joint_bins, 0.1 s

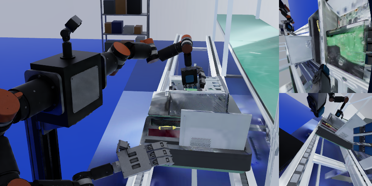R joints 141 -65 -1 78 -90 -38 15, 483 -95 223, -32 72 -62, -95 -25 20, 123, tips -101 -39 148, -152 -185 137, -123 -203 134, -93 -219 133. L joints -143 -18 -68 75 -49 -111 84, 538 709 257, 44 -82 -38, -47 15 -87, 54, tips -102 61 138, -109 131 141, -80 143 139, -49 153 132. Torso joints 515. Base. Head 26 43. Camera 960 -1178 935, -38 86 -34, 91 41 0

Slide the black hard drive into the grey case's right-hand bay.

128 128 128 128 128 128 128 225 128 128 128 128 128 128 128 128 128 128 128 128 128 128 128 129 128 129 127 94 128 128 128 128 128 128 128 128 128 128 128 128 128 128 128 128 128 128
